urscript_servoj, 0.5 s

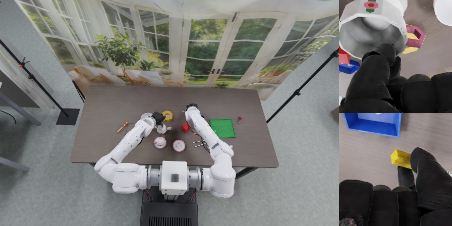R joints -50 -72 40 -67 -63 27 43, 598 -142 88, 7 33 -94, -90 43 9, 9, tips 17 -132 190, 17 -154 186, -3 -123 118, 10 -123 107, 24 -121 99. L joints 72 -53 -53 -106 54 3 -36, 471 84 154, -5 -41 -91, 100 -8 -2, 1, tips -11 136 189, -14 145 187, -28 122 116, -12 121 111, 6 120 103. Camera -155 36 1408, 49 -1 -87, 2 -100 2
servoj([-0.8650, -1.2620, 0.6987, -1.1734, -1.0945, 0.4716, 0.7512]) # right
rq_move(229) # right
set_thumb([0.017, -0.132, 0.190]) # right
set_index([0.017, -0.154, 0.186]) # right
set_middle([-0.003, -0.123, 0.118]) # right
set_ring([0.010, -0.123, 0.107]) # right
set_little([0.024, -0.121, 0.099]) # right
servoj([1.2643, -0.9235, -0.9267, -1.8530, 0.9343, 0.0535, -0.6352]) # left
rq_move(252) # left
set_thumb([-0.011, 0.136, 0.189]) # left
set_index([-0.014, 0.145, 0.187]) # left
set_middle([-0.028, 0.122, 0.116]) # left
set_ring([-0.012, 0.121, 0.111]) # left
set_little([0.006, 0.120, 0.103]) # left

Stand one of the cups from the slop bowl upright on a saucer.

servoj([-0.8045, -1.2019, 0.6147, -1.2795, -1.1184, 0.3173, 0.8972]) # right
rq_move(255) # right
set_index([0.017, -0.155, 0.186]) # right
servoj([1.2280, -0.9321, -0.8575, -1.8636, 0.9030, -0.1238, -0.6267]) # left
rq_move(255) # left
set_index([-0.015, 0.145, 0.187]) # left
